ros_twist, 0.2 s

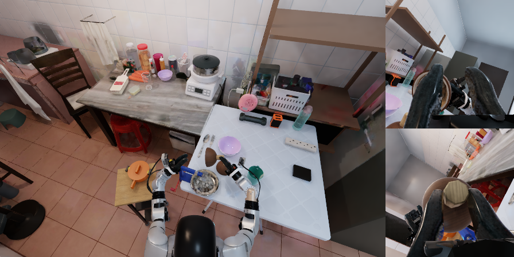R 412 -121 238, 76 63 16, 42 -29 -86, 25. L 387 58 279, 36 -74 56, -89 -10 44, 25. Camera -66 -7 1034, 65 4 -76, 4 -100 -2

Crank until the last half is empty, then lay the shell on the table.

right_twist: {linear: {x: -0.088, y: -0.051, z: -0.112}, angular: {x: 0.23, y: 0.14, z: -0.14}}
right_gripper: {position: 0.000}
left_twist: {linear: {x: -0.064, y: 0.037, z: -0.049}, angular: {x: 0.79, y: -0.43, z: 0.15}}
left_gripper: {position: 0.026}
